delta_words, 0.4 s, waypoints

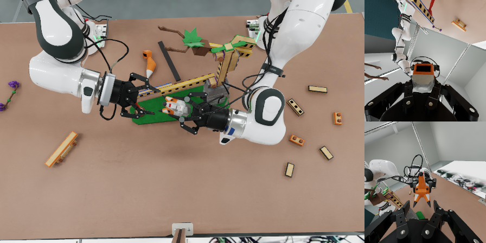R -98 637 300, 93 36 -12, -26 37 -89, 70. L -40 630 281, -96 -13 23, -26 37 -89, 53. Camera 1046, -2 94 34, 100 2 0

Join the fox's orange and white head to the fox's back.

R left 12 up 4 away 4 ccw 1 close 1 L tipaway 0 close 40
